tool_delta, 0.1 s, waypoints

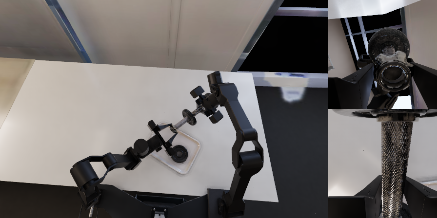R 193 764 363, -24 96 15, 59 26 -76, 20. L 56 762 251, 81 2 59, -58 -17 79, 42. Camera 914, 1 90 43, 100 -1 0

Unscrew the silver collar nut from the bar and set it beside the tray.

R501500500499501500480 L500499494501499489458
